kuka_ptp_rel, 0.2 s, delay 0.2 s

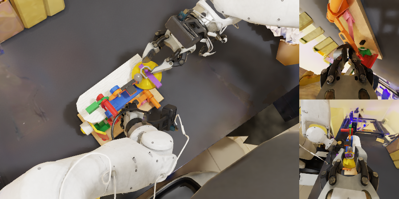R joints 21 -40 -40 -81 -40 -54 -45, 438 -110 290, -6 98 -20, 100 8 6, 29. L joints -14 -96 47 -96 48 11 -61, 437 -19 78, 71 -6 -70, -57 54 -62, 0. Camera 208 46 1001, 22 -15 -96, -56 -83 0

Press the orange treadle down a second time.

R: GRIP(28.1)
L: PTP_REL {A1 0.90, A2 -0.52, A3 0.68, A4 1.01, A5 0.58, A6 0.16, A7 0.19}
